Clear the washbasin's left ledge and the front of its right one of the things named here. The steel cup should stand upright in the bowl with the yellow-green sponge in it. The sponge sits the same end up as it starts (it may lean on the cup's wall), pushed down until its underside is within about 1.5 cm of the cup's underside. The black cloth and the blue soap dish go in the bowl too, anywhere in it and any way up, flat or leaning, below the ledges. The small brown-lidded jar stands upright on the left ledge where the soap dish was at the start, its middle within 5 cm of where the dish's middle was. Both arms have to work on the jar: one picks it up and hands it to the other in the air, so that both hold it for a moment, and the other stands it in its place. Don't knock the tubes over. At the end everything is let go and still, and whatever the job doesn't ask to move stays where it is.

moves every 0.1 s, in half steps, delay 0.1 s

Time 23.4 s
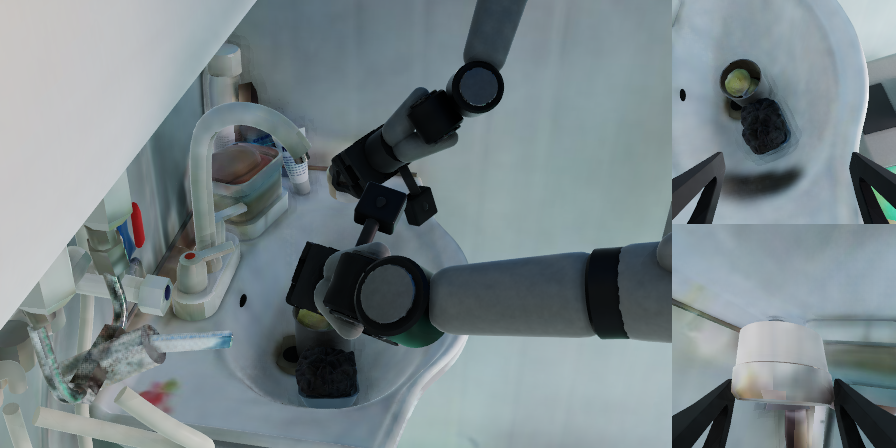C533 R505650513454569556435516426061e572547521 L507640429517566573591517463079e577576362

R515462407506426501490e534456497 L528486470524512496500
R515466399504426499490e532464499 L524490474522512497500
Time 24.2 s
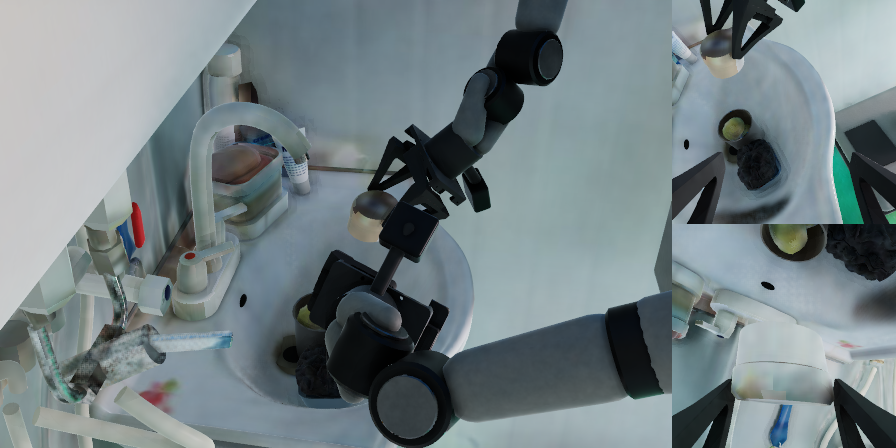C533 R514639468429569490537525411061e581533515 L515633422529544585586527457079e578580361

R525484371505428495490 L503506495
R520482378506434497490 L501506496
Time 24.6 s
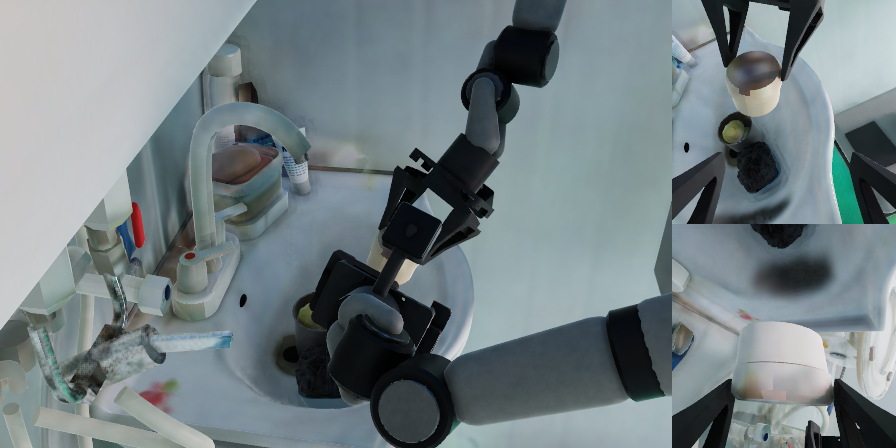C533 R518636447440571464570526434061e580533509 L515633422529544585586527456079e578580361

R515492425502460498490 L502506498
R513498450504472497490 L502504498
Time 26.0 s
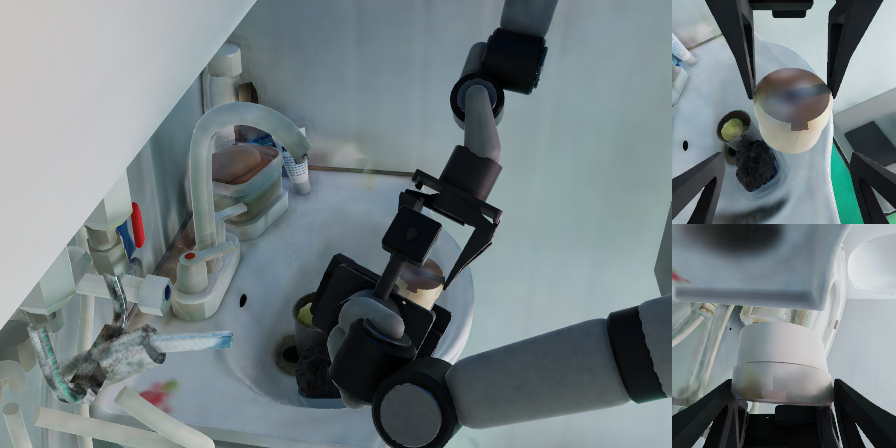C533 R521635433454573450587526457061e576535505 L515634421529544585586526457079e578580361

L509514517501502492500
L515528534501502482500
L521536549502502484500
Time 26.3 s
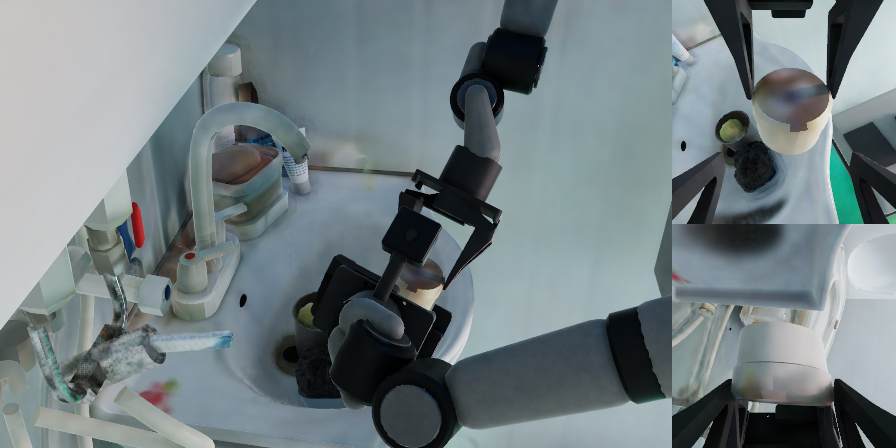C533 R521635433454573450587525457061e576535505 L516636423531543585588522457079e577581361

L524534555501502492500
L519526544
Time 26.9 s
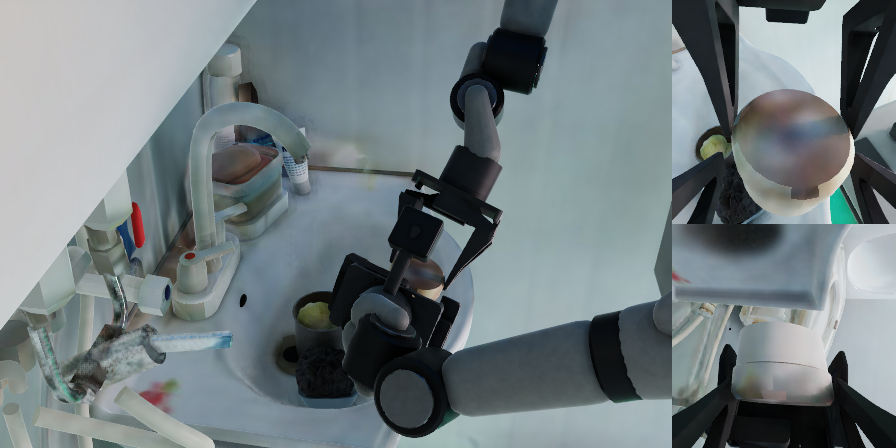C533 R521635433454573450587526457061e576535505 L520640432534541585587520456079e576583362

L500508502
L500506502
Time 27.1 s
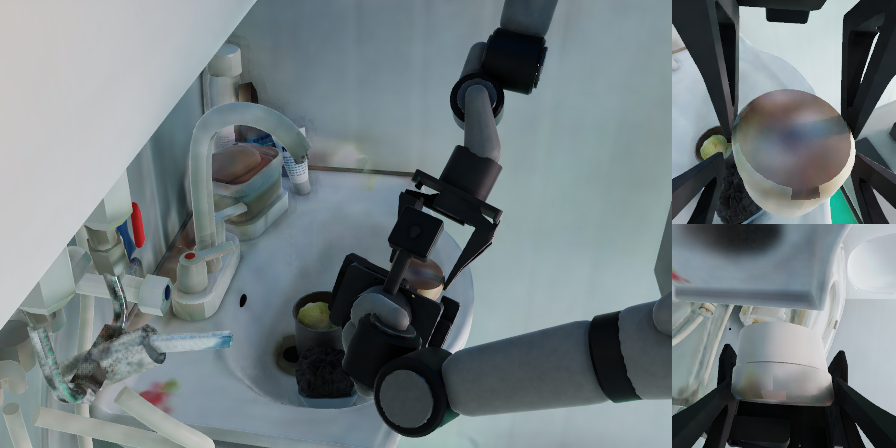C533 R521635433454573450587526457061e576535505 L520640432534541585587519456079e576583362

L500504502
hold
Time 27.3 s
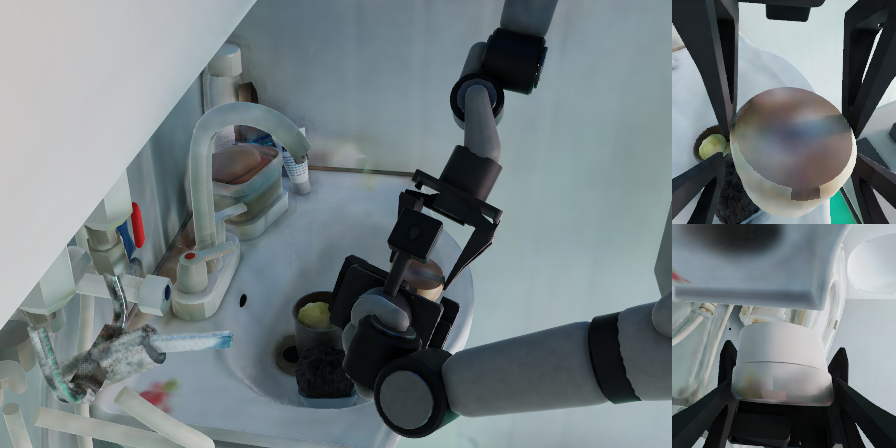C533 R521635433454573450587526457061e576535505 L520641432534541585588519456079e576583362

hold
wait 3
L500500500500500500466
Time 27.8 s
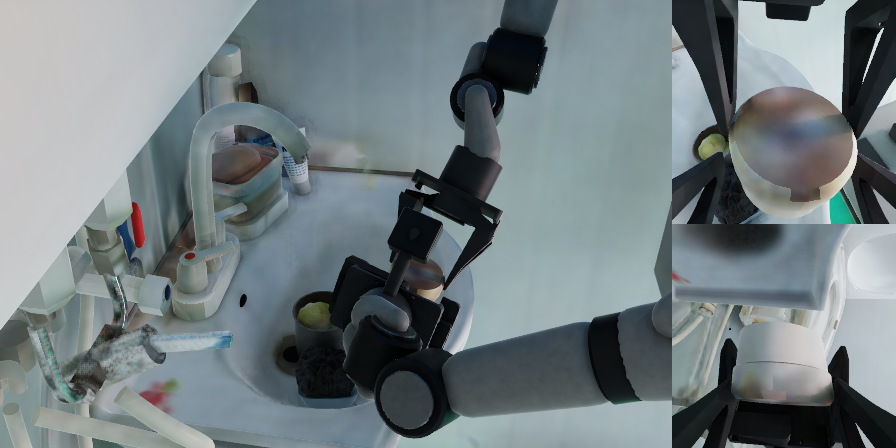C533 R521635433454573450587526457061e576535505 L520641433534541585588519456079e576584362

L500500500500500500466
L500500500502500500479
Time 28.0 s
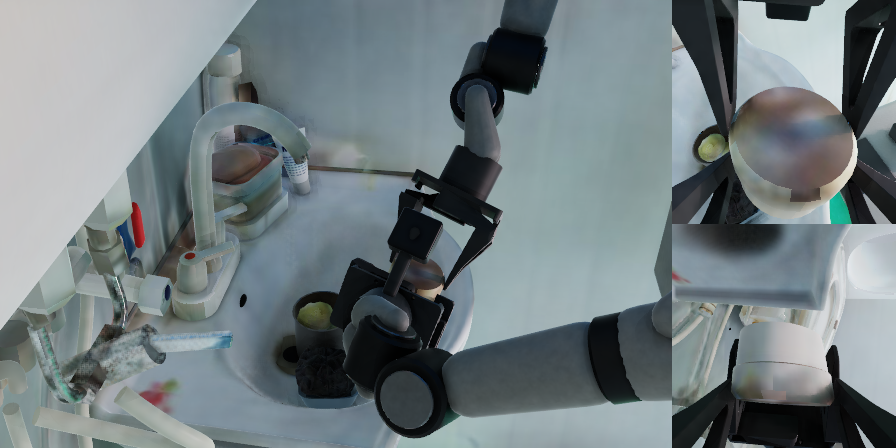C533 R521635433454573450587526457061e576535505 L520641433534541585588519456061e576584362

L500500500502500500485
L502500498500500500485
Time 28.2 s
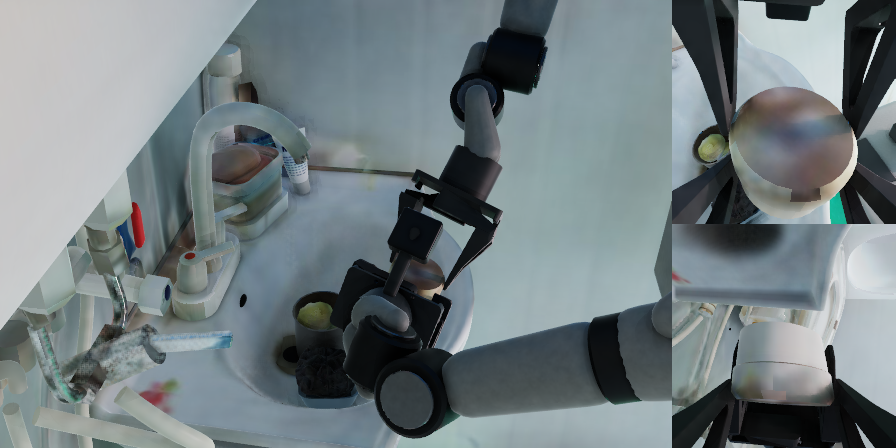C533 R521635433454574451587526457061e576535505 L520641433534541585588519456061e576584362

L502500500500500500485
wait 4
R500500500500500500520
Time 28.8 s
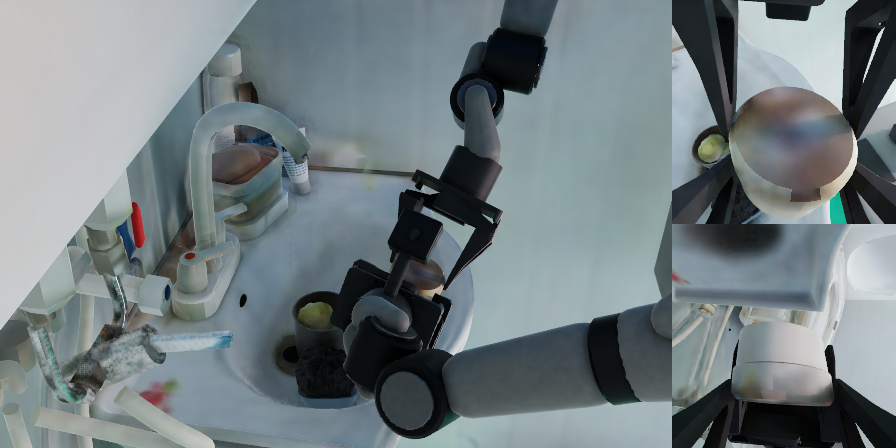C533 R521635433454574451587526457061e576535505 L520641433534541585588519456061e576584362

R500500500500500500520
R500502500500500500515
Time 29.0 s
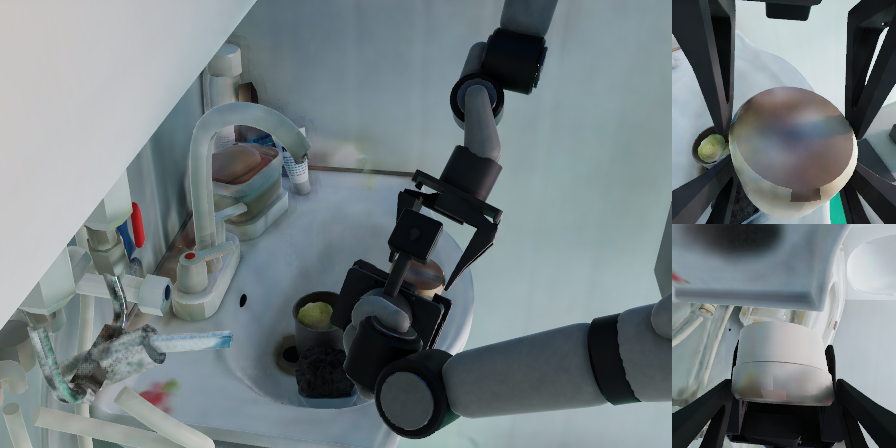C533 R521635433454574450587526457077e576535505 L520641433534541585588519456061e576584362

hold
hold
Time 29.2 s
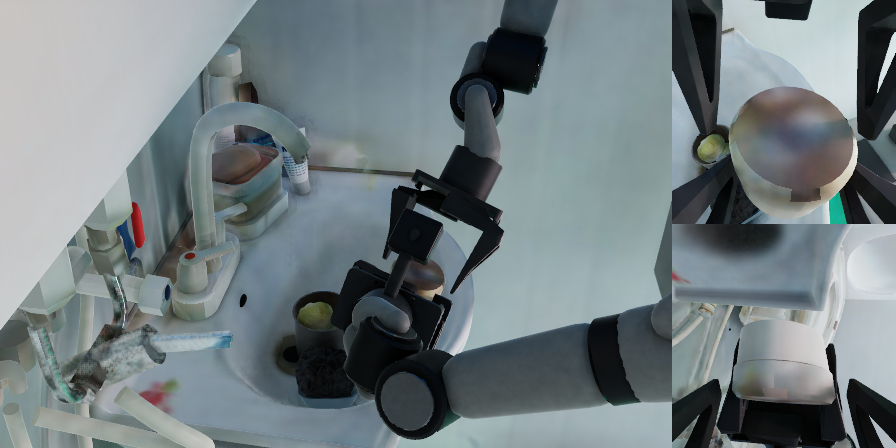C533 R521635433454574450587526457079e576535505 L520641433534541585588519456061e576584362

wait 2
R510486511 L481502483500496500490
R519472521 L467506466500494498490
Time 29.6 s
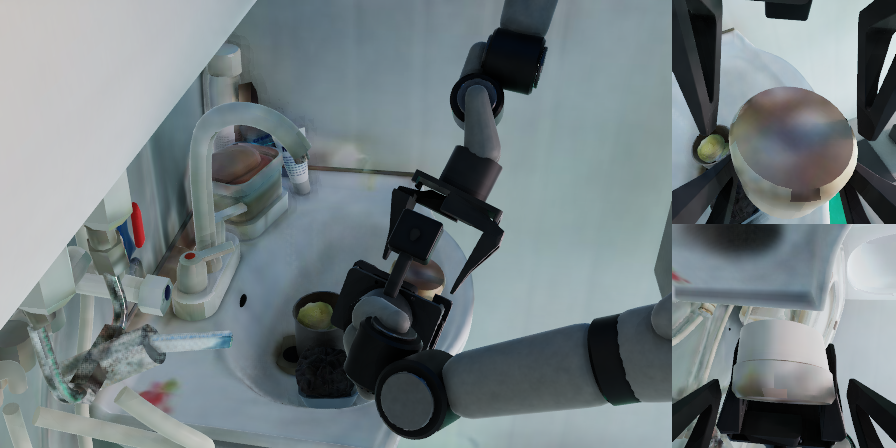C533 R521635433454574451587526457079e577534506 L520641433534541585588519456061e576584362

R510476553500520500500 L424522479499472494490
R494488580498536500500 L394532506501452492490
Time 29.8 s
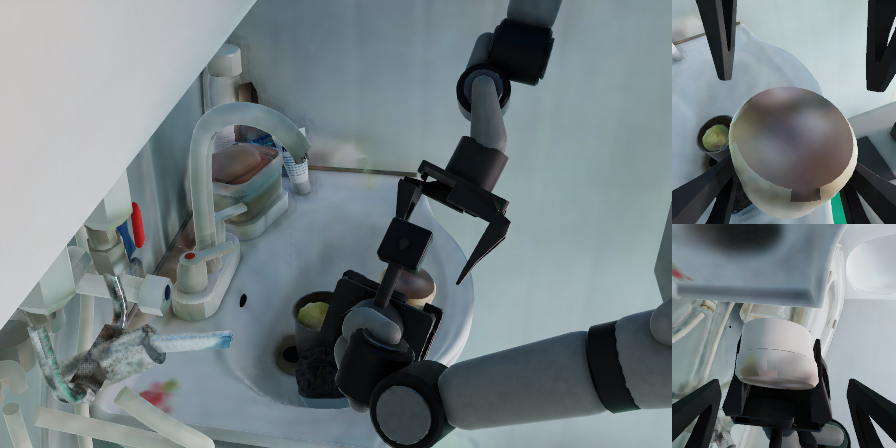C533 R523632435453573451586526456079e579532507 L515642429530541586590517461061e575585363

R474510595500550500500 L375540527502440488490
R464528598500556500500 L373542527502440488490
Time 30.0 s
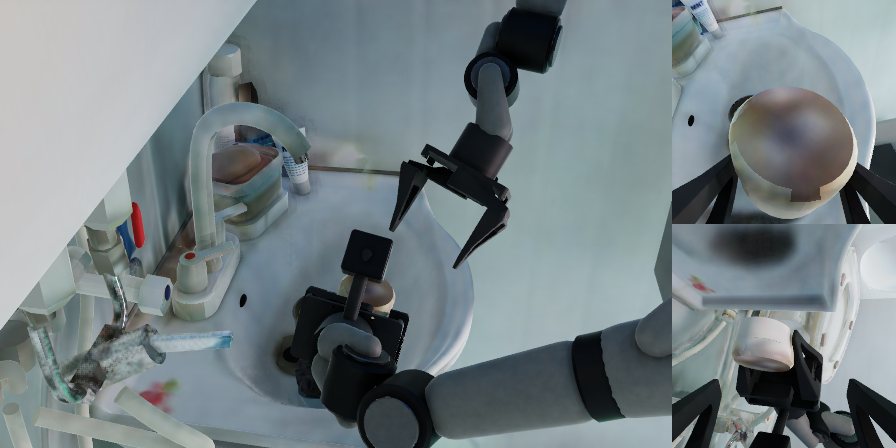C533 R521632445445573460577526442079e582531511 L500647431510539591598513484061e573590365

R463532590500556500500 L373540529502440490490
R469540592500556498500 L378538534501444490490
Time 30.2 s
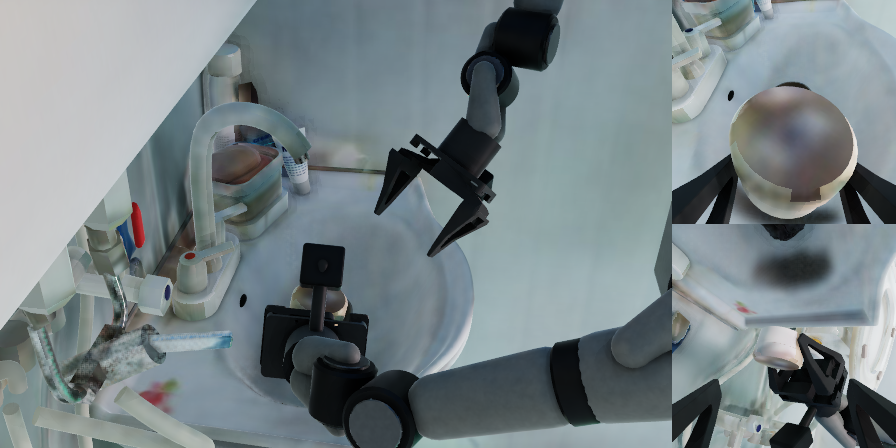C533 R517633451439572469567527431079e582531513 L491651433495539592600509501061e571593367

R467536590498554498500e484530541 L387536543501450492490
R468534588498552498500e482534543 L392530548501454494490
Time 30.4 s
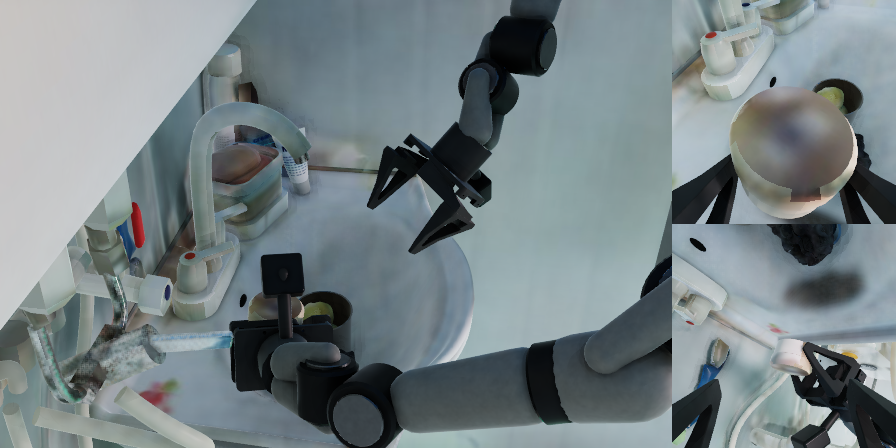C533 R514638461434573483550527418079e580535516 L476657437475540588597504526061e566599372

R471528577498546498500 L407530552501460494490
R475522562500538500500 L417532551501466494490
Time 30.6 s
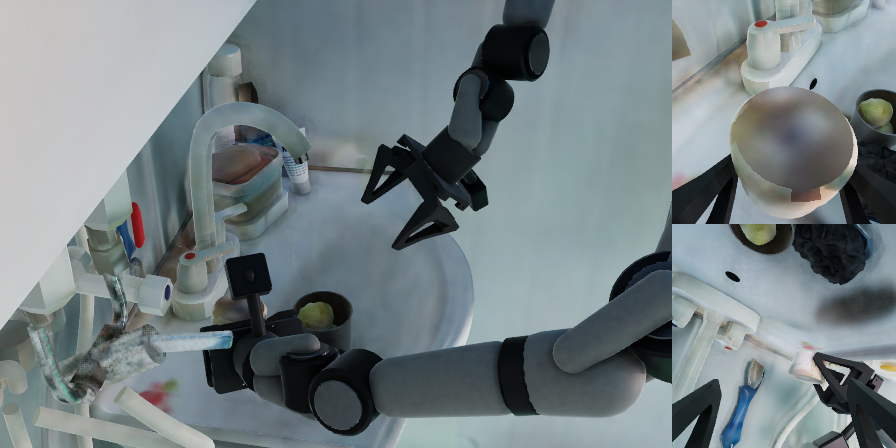C533 R511641469432573494536526411079e579537519 L467661441463541583592501540061e563603377

R484516545500526500500 L441534541502478498490
R489512534500520500500 L462538530502488500490
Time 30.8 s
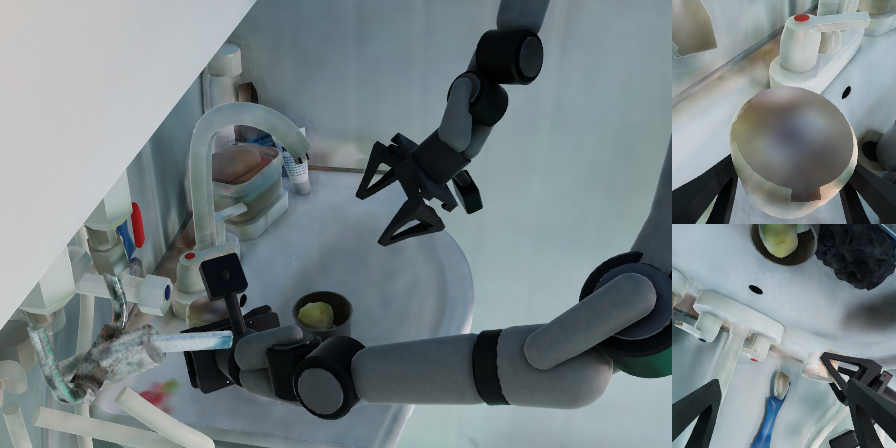C533 R509643473431573500528527408079e578539520 L460665446456541580588500548061e559607383

R493506521500512500500e497514521 L480536517
R496504515500506500500e499512520 L491532507
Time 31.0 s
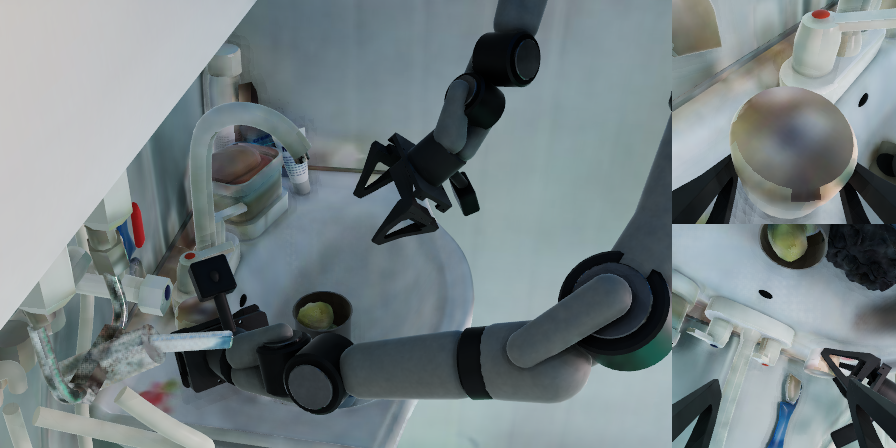C533 R508643474431573502525527407079e577540521 L458667447455541579587500550061e558609386

R499500508 L497518505
R503502506 L498504502
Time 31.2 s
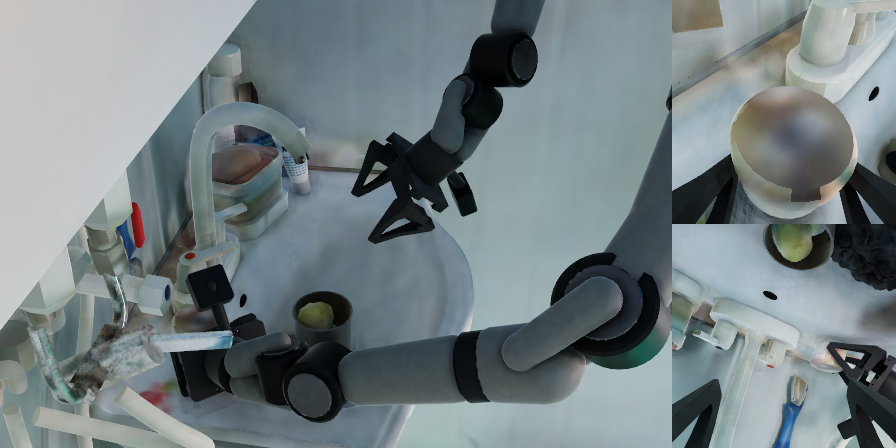C533 R508643475431573503524526407079e577541523 L457671447454542578586500551061e557611388

R501500506 L500496502
R501500506 L498496500
